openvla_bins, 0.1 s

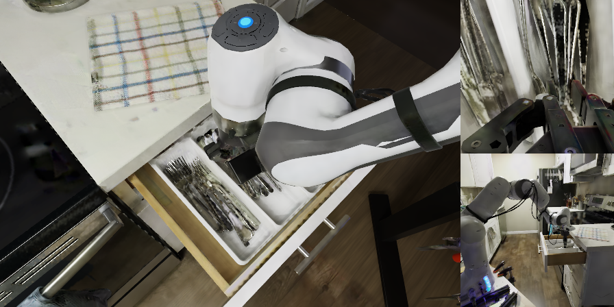R 14 4 620, -1 41 91, -87 44 -20, 22. Camera 429, 0 -45 -89

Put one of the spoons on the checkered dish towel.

128 128 128 128 128 128 65
